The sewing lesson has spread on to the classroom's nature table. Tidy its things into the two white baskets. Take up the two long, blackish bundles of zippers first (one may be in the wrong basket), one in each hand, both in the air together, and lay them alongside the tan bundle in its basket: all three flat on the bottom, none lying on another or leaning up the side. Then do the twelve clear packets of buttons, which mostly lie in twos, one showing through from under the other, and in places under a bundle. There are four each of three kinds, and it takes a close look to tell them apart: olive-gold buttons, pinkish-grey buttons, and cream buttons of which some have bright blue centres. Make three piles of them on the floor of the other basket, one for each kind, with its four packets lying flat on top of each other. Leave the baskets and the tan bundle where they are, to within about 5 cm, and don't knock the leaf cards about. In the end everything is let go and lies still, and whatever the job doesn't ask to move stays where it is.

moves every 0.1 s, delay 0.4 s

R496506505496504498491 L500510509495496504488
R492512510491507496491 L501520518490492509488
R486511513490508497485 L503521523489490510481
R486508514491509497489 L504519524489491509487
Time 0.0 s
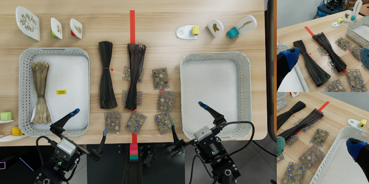C589 R537665238453538580584492554095e565630144 L468658232553521582584495446095e435631138

R486509514490509497485 L503520524488491508481
R486509514490508498490 L502520524488490508487
R486509515491508498487 L502522524488490508480
R487510515490508498491 L503521524488490508486
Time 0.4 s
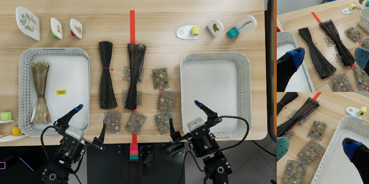C589 R536671241465551578589493545080e562634146 L467667237541540582590497457076e438636142

R486510515490508499495 L502521524487490507492
R488511514489509499500 L503521523487490506500
R487512514489509499500 L502522523486489506500
R487512515489508499500 L503522523486489505500
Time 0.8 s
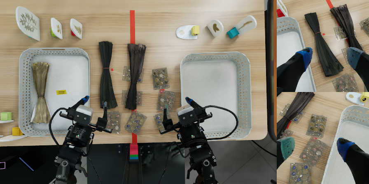C589 R532676246477564573594495534063e555642153 L467677246524559577595500470052e444645153

R487512514489508500500 L503521524486490505500
R488512514489508500500 L502521523486490505500e510500546
R491507509493505500500e500503523 L502512515492494503500e499498530
R492506509494504500500e504501522 L501511513492495502500
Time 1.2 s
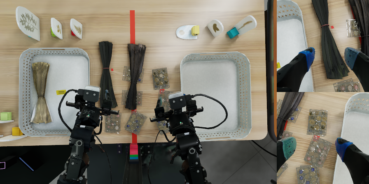C589 R528682250488576564598497522060e548648163 L467686254508575566599503485047e451651167

R494508508493504499500 L499514512490493502500
R493507509493504499500 L500513513491493502500
R494504506496502500500 L501505510496496502500e499494520
R496503505497502500500e506499514 L499506507495497502500e495494518
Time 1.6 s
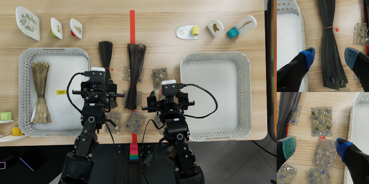C589 R524686254494584554599500511060e542651173 L468693261498585553600506495047e455651182

R496504504496503500500e508498515 L498507507495497502500
R498503505496502499500 L497506507496496501500
R498503504497501499500 L500506506496497501500
R497503504497502500500 L502505506496497500500
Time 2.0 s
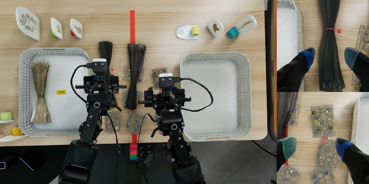C589 R522689256497588548600500506060e541651179 L469697264493590543600507502047e457649190

R496502504497502500500e503498512 L501504506496497500500e499492516
R496501504497502500500e505497513 L500504506496497500500e498492516
R499501503 L499502505498499502500
L497501503
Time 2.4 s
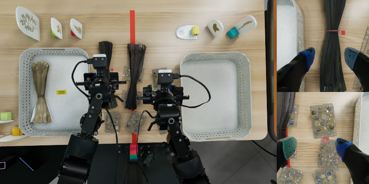C589 R521690258499590544600500503060e542650183 L468700266490592538599509505047e457648195

L499500501
L499499501
L499498502
L499499502
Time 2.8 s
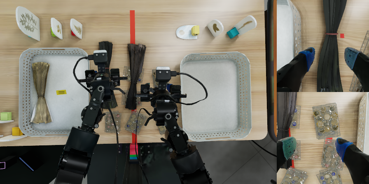C589 R520691259499592540600501500060e543650187 L469702267489594533599509508047e457645200

hold
hold
hold
hold
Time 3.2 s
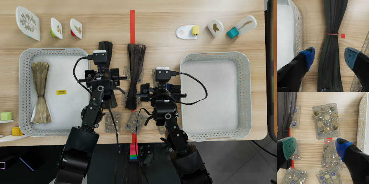C589 R519691259499592540600501500060e543650187 L468702267489594532599509508047e457645201

L501514502501499498500
L503529503503499496500
L505533499501499495500
L503521497499499497500
L502509499
L503502502500500499460
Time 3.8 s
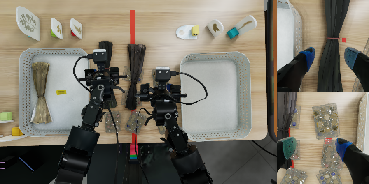C589 R519691259499592540600501500060e543650187 L468703269488593535599509509047e458645201

Re505499502 L503501500500501499460e497498503
Re505499502 L503500499500501499467e496499502
L501500499500501500482
L499500500500500500482
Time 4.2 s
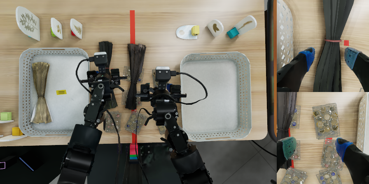C589 R520691259499592540600501500060e543650188 L468712269490593536599506510040e460644202

L499501500500499500482
L500488499
L500475500
L500465503
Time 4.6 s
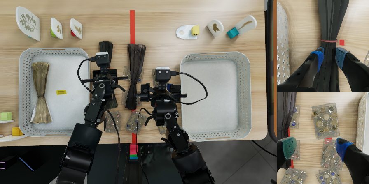C589 R520691259500592540600500500060e544649188 L470712269492593536599505509018e459644202

L500462502
L500461501
L500474500
L492478498
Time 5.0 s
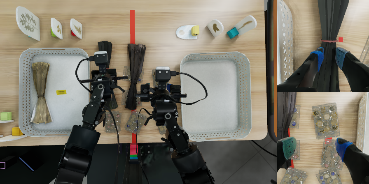C589 R520691259499592540600500500060e544649188 L470706269492594535599504511018e457645201

L485477493
R490503504501500500495 L474482490
R480506508501500500495 L469492487
R474507509 L468499484
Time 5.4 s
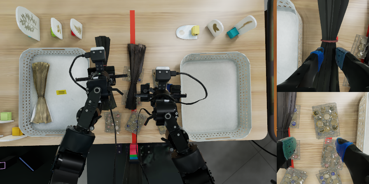C589 R520691259499592540600500500060e544649188 L470694269493593536599504510018e454645201

R475506509501500501500 L469499483
R478506508 L471499484
R479507506500501500500 L472501485
R483505506 L478501488
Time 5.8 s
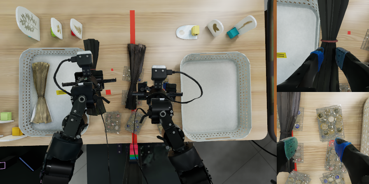C589 R515693260500591541600500500056e541649190 L459688264491593536599505511018e445645196

R489503503 L487500493e485495493
R489502503 L495500498e489495499
R488503504e495497507
R486503505501500500500e495497508
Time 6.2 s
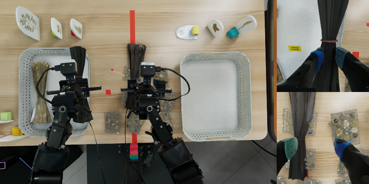C589 R508696263500591542600501499055e535648193 L448688258492593536599505511018e438645189

R489502504
R489502502
R490502502
R491502502
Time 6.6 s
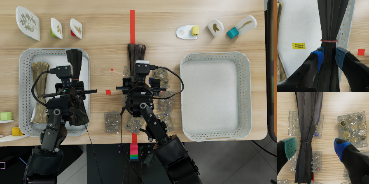C589 R504697265501591542600500498055e532648195 L446688256492593535599505510018e434644187

R490502502
R492501501 Le495496502
R495500500 Le495496502
R497500500
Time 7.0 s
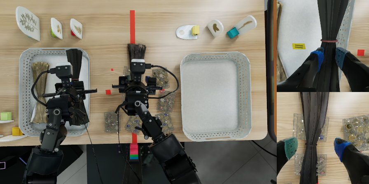C589 R501698266502590543600499498055e530647197 L446688256492593535599505510018e434644187

R497500500
R498499500
hold
hold
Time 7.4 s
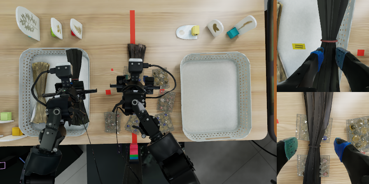C589 R499698266501591542600499498055e528646198 L446688256492593535599505510018e433643188

R499515500
R499530500498500501500
R501533496496500500500
R505520498
R502509500
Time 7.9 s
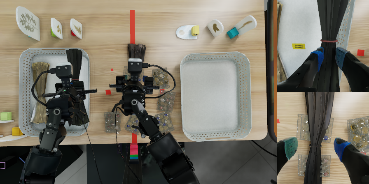C589 R499699267501590543600500498055e528646198 L446688256492593535599505510018e433643188

R500503500500500500460
R500501501500500500460
R500500501500500500460
R500500501500500499476
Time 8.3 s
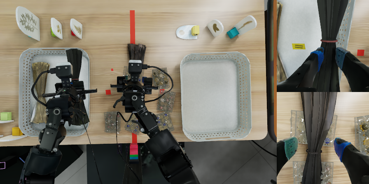C589 R499708266501591541600500497055e527645200 L446688256492593535599505510018e433643188

R500500500500500499480
R501500500500499500480
R501500500500500500480
R498480500
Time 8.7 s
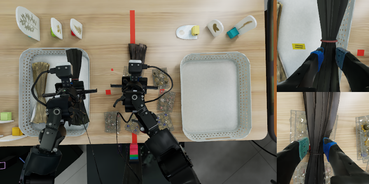C589 R498709266501591540600501497021e527645201 L446688256492593535599505510018e433643188

R496460500500499500490
R491447504503498501490
R488447504502498501490
R491467504
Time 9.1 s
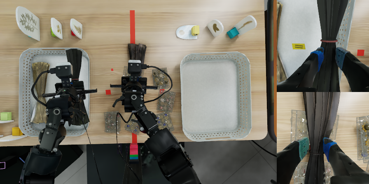C589 R498708265501592539600500497021e527644201 L446688256492593535599505510018e433643188

R497486505503499500490
hold
R502501499
R501502499
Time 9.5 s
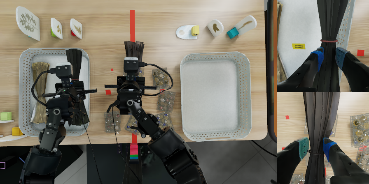C589 R495691266499592539600501499021e531644203 L446688256492593535599505510018e433643188

R501502499
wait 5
R498508500501499500490 L486505497
R497516499 L472510495500501500490
R495522497500498501490 L462514491
R492521497 L467523490
R494520499500499501490 L473528492
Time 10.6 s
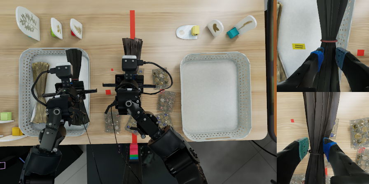C589 R495689267500591542600501499021e531644203 L446688257492593536599504510018e432643187

R495520498500499501490 L477530492
R495514498 L484521494
R496512498 L488518495
R495510500501499501490 L492518496
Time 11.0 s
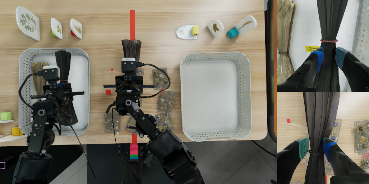C589 R494696267499590543600500502021e529645202 L434694255492592538599505509018e429642183

R496509500 L492518495
R496506501 L495515496499501500490
R496504502 L498513497
R497503503 L499511498
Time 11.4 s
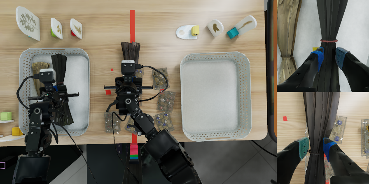C589 R493703266499590543600501502021e527645201 L427702253491593537599505509018e429642182

R497502503 L499510497
R497502502 L500508498
R496501502 L500507499
R496501502 L501507500
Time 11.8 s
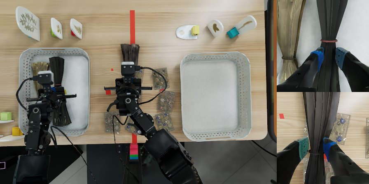C589 R493706265498590543600501502021e527644202 L424707252491593536599506510018e429642182

R497502503 L502506500
R498500503501499501516 L503504500500501499516
R498499503501499500516 L503502500500501499516
R498498502501499501513 L503501500500501500513
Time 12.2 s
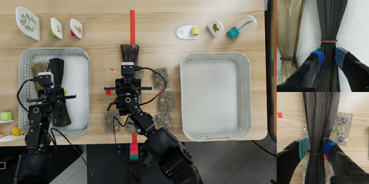C589 R492708265498590543600501502021e527644203 L423710251491593536599506510018e429642183

R498498502 L502501500
R498499501 L503501499
R498499501 L502501500
hold
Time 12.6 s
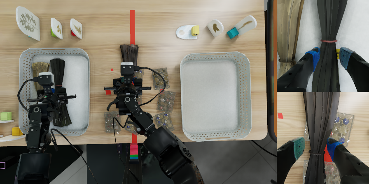C589 R492709265498590543600501503033e527643203 L423711251491593536599505510031e430642183

hold
hold
hold
hold
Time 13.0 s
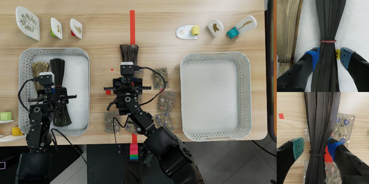C589 R492709266497590543600502503035e527643204 L423711252492593536599505509033e430643183

R500477500 L500477500
R500454500 L500454500
R511455503502500500506 L509453505
R524470503502500500506 L520466506502500500500
R533482501 L529477503
R535490499500501499508e520505487 L532484504500501498506
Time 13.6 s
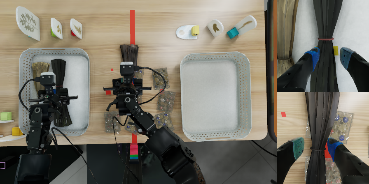C589 R492706265497591541600502503035e529643204 L425710251493594534600505508033e430642182

R534496498499500500508e516507483 L534489507501501498506
R536501496497502501505 L535492506
R539501497498502500508 L535495505500500499505
R538500498499501500507 L536497506501500498505
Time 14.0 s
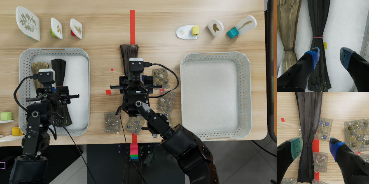C589 R501692267498590544600501504042e541643204 L431694253492593535600505508034e427641182

R538501497e513503485 L536499506
R537501497499501499508e510503484 L535501505
R537502496498502500508 L536502505500501499500
R538501497498502500505 L535503504
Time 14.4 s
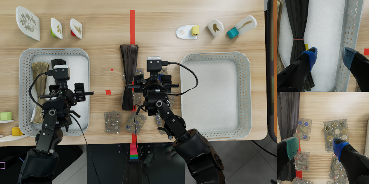C589 R513691267498590543600501503051e547644200 L443692255493593536600504508040e431643185

R539501498499502499508 L534505505499500499506
R539501498499501499507 L535506505499500499506
R538501497 L534507505
R524501498 L533507505e530504506
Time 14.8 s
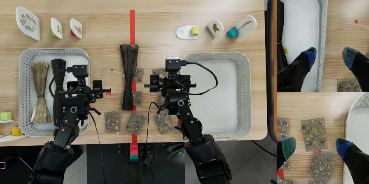C589 R527691267498591541600501502061e553645196 L457692258496593537600502506043e438645190

R510502497 L533508505e531503505
R501502498 L532508503499500498500
R500502498 L518505502
R500502498 L513504502
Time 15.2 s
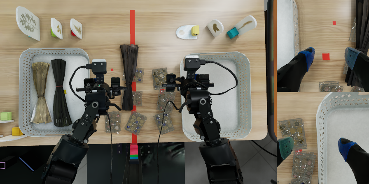C589 R541691267498591541600501502068e560643194 L471694260497593536600501505048e447646195

R500502498 L514504502
R500502498 L516503502
R500502499 L512502502
L509502502
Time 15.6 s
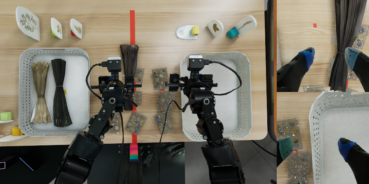C589 R544691268500591541600500501068e561642193 L483697263498593536600500505048e458647197

L507502501
L507502501
L506502501
L506502501
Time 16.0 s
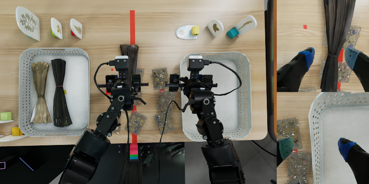C589 R544691267500591540600500500068e561642193 L489698264498593536600500505048e462646199

L505502501
L502501501
hold
hold
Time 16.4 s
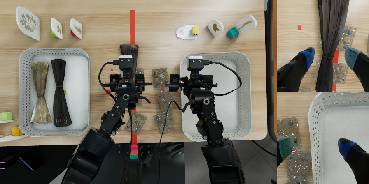C589 R545691267500592540600500500068e561642193 L491698264498593536600500505048e464645200

hold
L499515499500500499500
L499530497
L499533493
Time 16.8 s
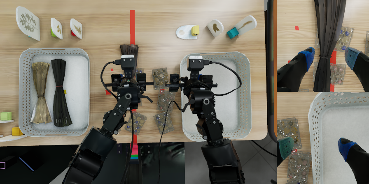C589 R545691267500591540600500500068e561642193 L493699264498593536600500504048e465645201

L500521493
L501511496
L502504498500501499460
L501502498499501500460
